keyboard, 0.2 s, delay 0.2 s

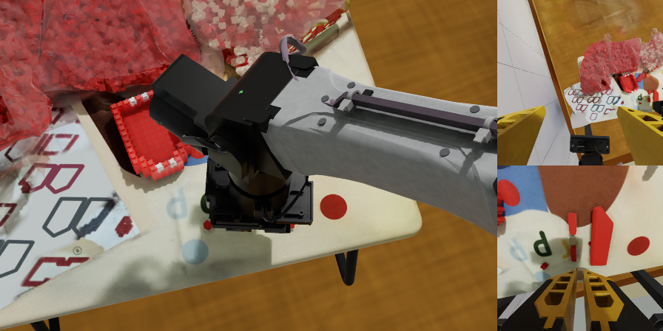R 18 671 225, 2 100 0, 100 -2 -4, 6. L -356 388 273, -3 87 48, 100 1 3, 94. Camera 703, 1 92 39, 100 -1 0

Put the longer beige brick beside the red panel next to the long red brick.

R> r1 x3
